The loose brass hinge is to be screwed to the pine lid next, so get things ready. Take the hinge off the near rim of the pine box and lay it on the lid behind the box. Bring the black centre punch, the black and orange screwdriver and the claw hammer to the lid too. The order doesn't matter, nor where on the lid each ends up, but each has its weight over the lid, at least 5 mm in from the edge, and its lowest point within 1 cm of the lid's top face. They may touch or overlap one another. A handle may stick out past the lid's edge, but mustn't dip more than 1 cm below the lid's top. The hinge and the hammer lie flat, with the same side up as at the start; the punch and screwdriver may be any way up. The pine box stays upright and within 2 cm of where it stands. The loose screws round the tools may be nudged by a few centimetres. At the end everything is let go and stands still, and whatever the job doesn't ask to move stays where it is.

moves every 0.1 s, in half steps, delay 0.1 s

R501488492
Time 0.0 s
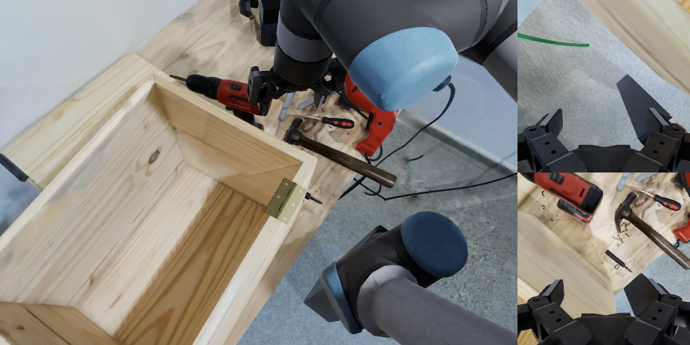C564 R514619338497599510599501517085 L420628217501600498598499517085

R500476483500496500500
R499458448499476497500
R497450419495456496500
R496450389493430495500
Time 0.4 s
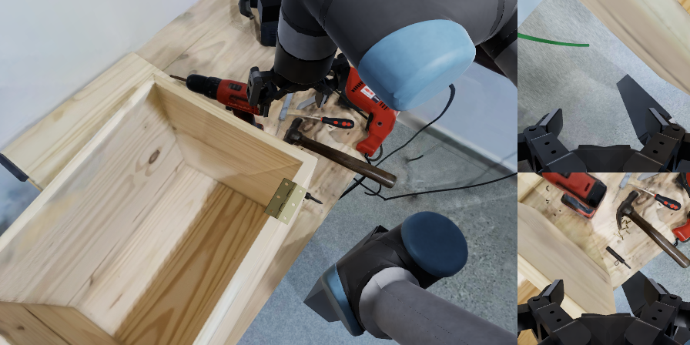C564 R514614333497600509597500525085 L420628217501600498598499517085

R494458382491418495500
R494470378492414493500
R494478382492420493500
R496488400495440496500
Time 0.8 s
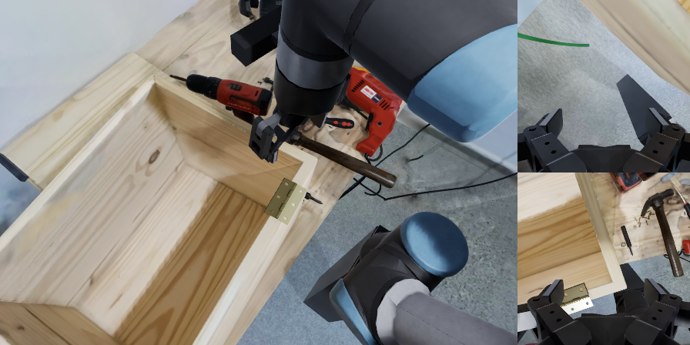C564 R513607312498600503573500568085 L420628217501600498598499517085

R496494417497454497500
R496500445499474497500
R498504461499484497500
R500504483
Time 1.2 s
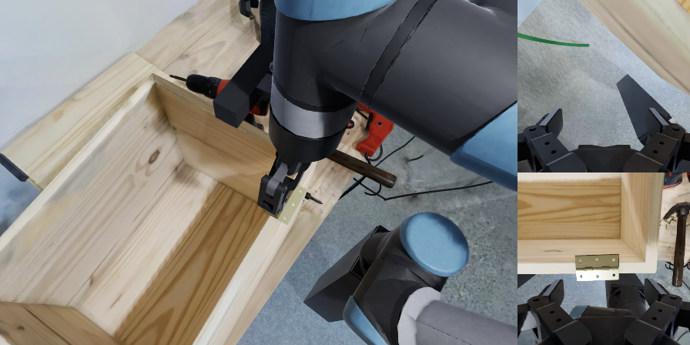C564 R512606297500600501551500586085 L420628217501600498598499517085

R501504492
R501504498
R501504498
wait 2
R498520499498500499494
R496538500498498499494
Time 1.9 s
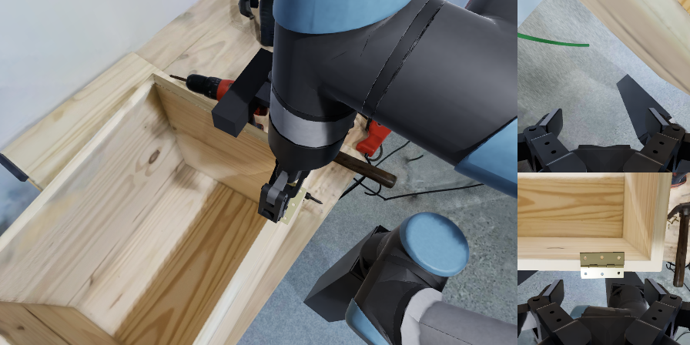C564 R512607296500600500551500586084 L420628217501600498598499517085

R493562502498498499494
R493570502
R496560500
R500540500
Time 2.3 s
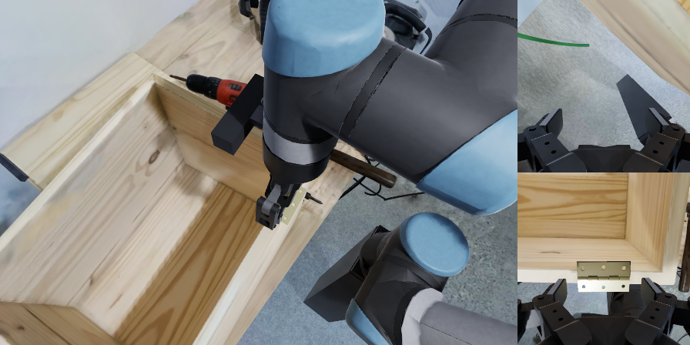C564 R511618296501600499550500587079 L420628217501600498598499517085

R500516500
R500506500
hold
hold
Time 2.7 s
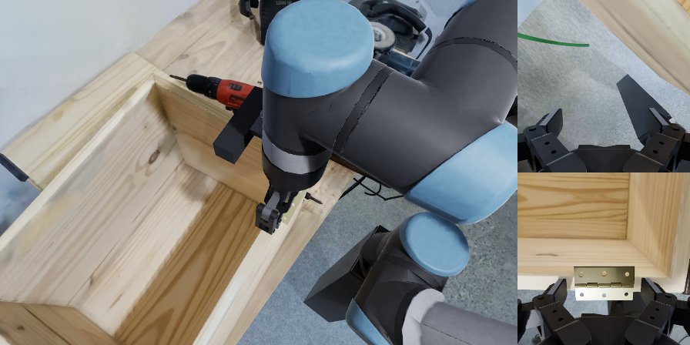C564 R511620296501600499550500587079 L420628217501600498598499517085

hold
R500498500502500501475
R500498500500500500475
R500498500500500500477
R500500500500500500492
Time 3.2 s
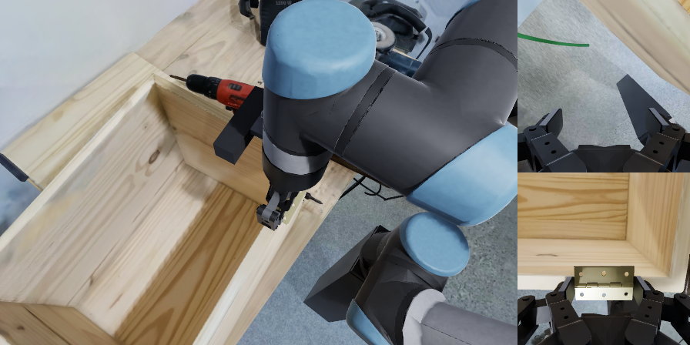C564 R511620296500600500550500587061 L420628217501600498598499517085

R500500500500500500493
R500500500500500500493
R500486500
R500474500
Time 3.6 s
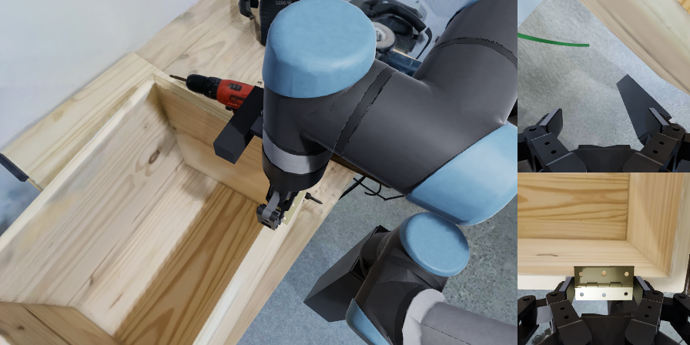C564 R511620296500600500550500587061 L420628217501600498598499517085

R495450513
R493434525
R490442531
R492460527
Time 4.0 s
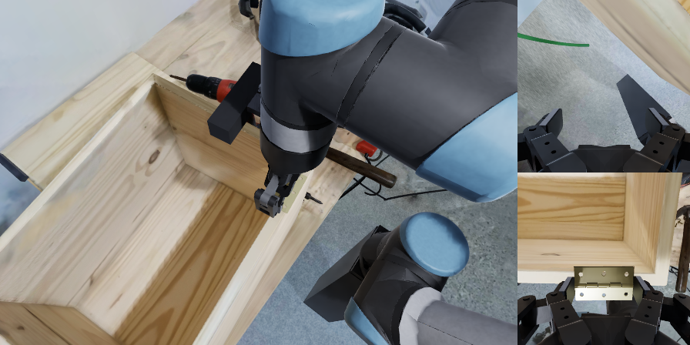C564 R510610300500600500550500587061 L420628217501600498598499517085

R494484517
R496492509
hold
hold
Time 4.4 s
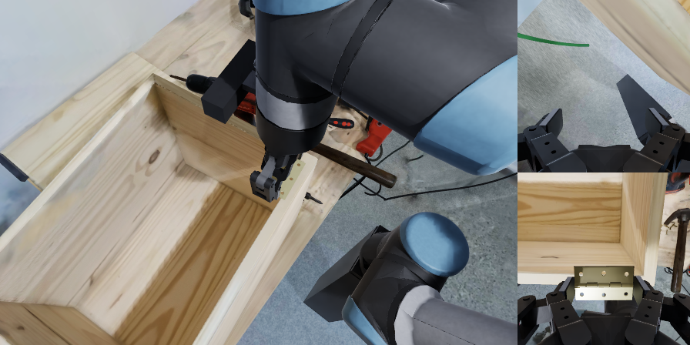C564 R509608301500600499550500587061 L420628217501600498598499517085

R492496521501502503460
R486492537
R472494579500506500490
R463496606500510500490
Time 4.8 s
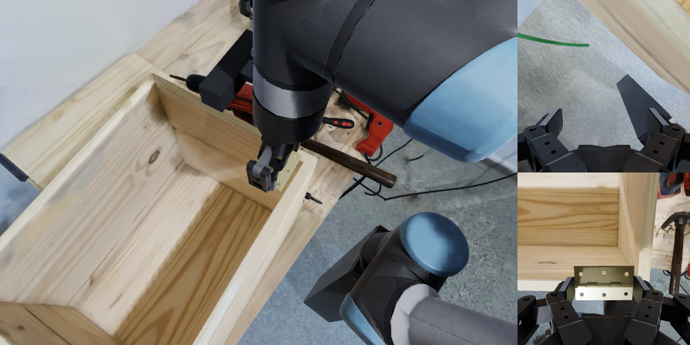C564 R508607306500600500551500586061 L420628217501600498598499517085

R455506633500524500490
R455512635499534502490
R451522638497544501490
R452526636497548501490
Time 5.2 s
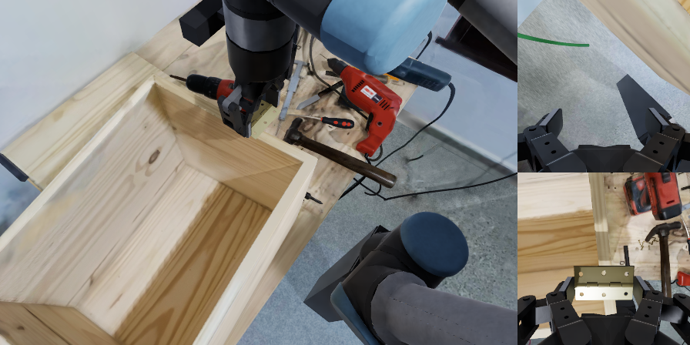C564 R499609332499600499566501575061 L420628217501600498598499517085

R452532636499552502490
R453536634499556502490
R452544631499560504490
R452550629497562503490
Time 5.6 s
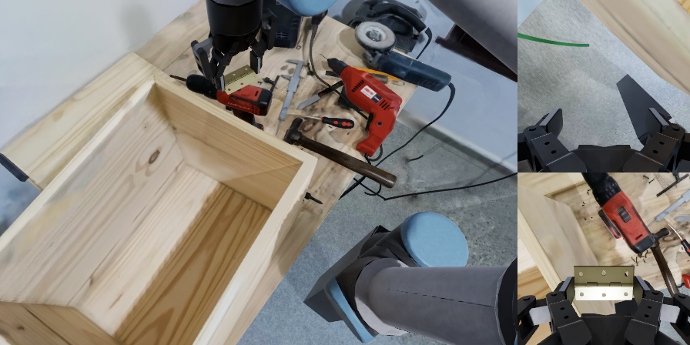C564 R490616356498600498588503547061 L420628217501600498598499517085

R450558624497562503490
R449562622497564501490
R445570616497564501490
R442576611497564501490
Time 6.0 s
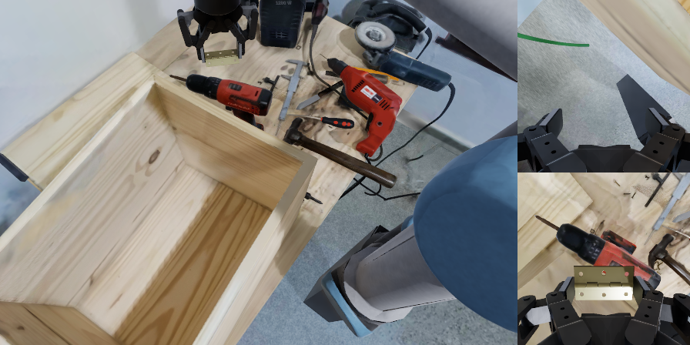C564 R481628379496600498600504509061 L420628217501600498598499517085

R437584602497562503490
R434590594497560503490
R427596583497556501490
R423600573497554501490
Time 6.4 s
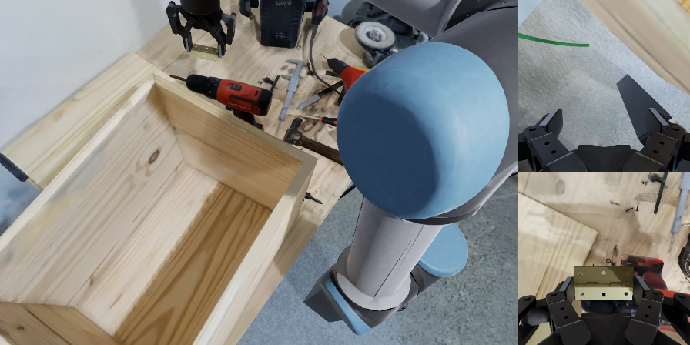C564 R470642394494600498597505475061 L420628217501600498598499517085

R416604558499550502490
R413608548499546502490
R412610533499536502490
R417612521497530501490
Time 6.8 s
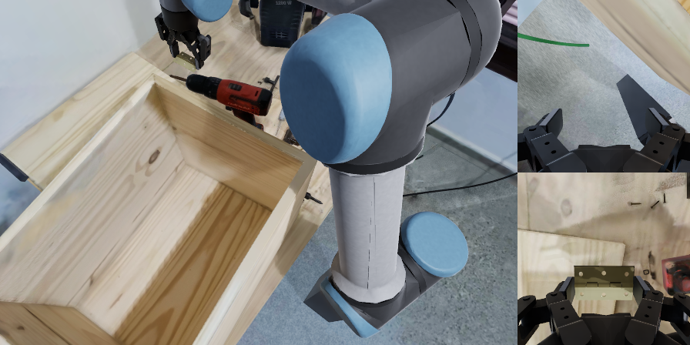C564 R454664406493600499583505444061 L420628217501600498598499517085

R430598503500516500490
R443584491500508500490
R463556486
R476540484
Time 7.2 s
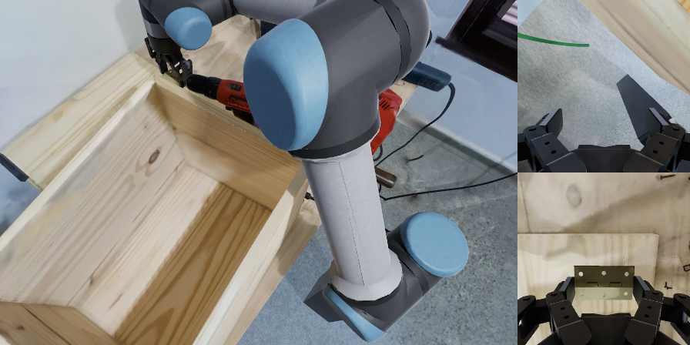C564 R444678406492600499578506438061 L420628217501600498598499517085

R490520488
R495512492
R498504495
R499504497
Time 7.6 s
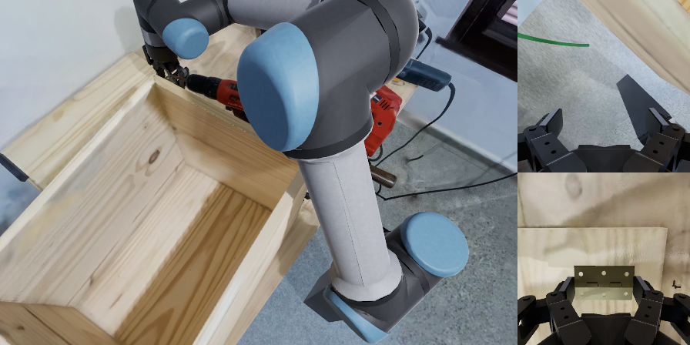C564 R442681405492600499578506438061 L420628217501600498598499517085

R499502497
R499502497
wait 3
R492510488
R483516476
R470536456
R461550444
R467558451
